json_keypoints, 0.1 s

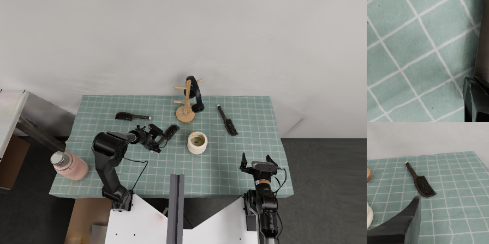R 175 -299 210, 94 -3 -35, -4 -100 -3, 100. L 277 195 28, 17 -6 -98, -57 -82 -5, 0. Camera -131 20 1099, 47 1 -88, 3 -100 1
{"right": {"points": [62.0, -294.9, 252.0, 177.1, -238.7, 212.3, 171.9, -358.3, 208.6]}, "left": {"points": [256.4, 202.0, 145.7, 271.2, 186.9, 27.2, 282.7, 203.2, 28.2]}}

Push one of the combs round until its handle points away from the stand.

{"right": {"points": [62.0, -294.9, 252.2, 177.1, -238.7, 212.5, 171.9, -358.3, 208.8]}, "left": {"points": [282.2, 174.4, 169.8, 279.1, 145.4, 49.6, 313.7, 194.4, 51.9]}}
